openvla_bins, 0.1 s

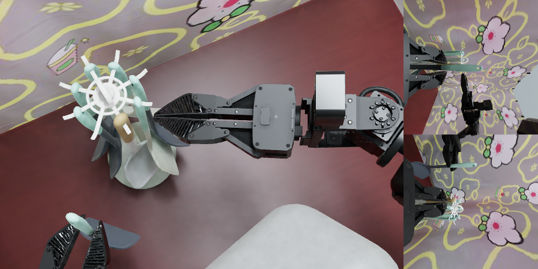R -49 -21 628, -98 -4 17, 8 -98 21, 0. L -141 116 629, 34 -93 12, 94 34 -6, 18. Camera 1017, 0 -21 -98

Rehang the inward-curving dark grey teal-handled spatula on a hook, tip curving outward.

124 127 129 127 130 127 0 128 128 128 128 128 128 0
